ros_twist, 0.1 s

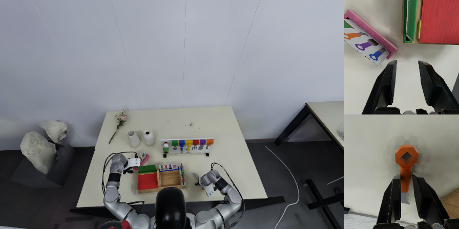R 247 -189 19, 17 5 -99, -46 89 -3, 14. L 319 249 115, 3 -23 -97, -100 -7 -1, 30. Camera -54 -19 1076, 65 0 -76, -4 -100 -3

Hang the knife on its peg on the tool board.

right_twist: {linear: {x: -0.002, y: -0.011, z: 0.074}, angular: {x: -0.03, y: 0.02, z: 0.00}}
right_gripper: {position: 0.000}
left_twist: {linear: {x: 0.000, y: 0.000, z: 0.000}, angular: {x: 0.00, y: 0.00, z: 0.00}}
left_gripper: {position: 0.030}
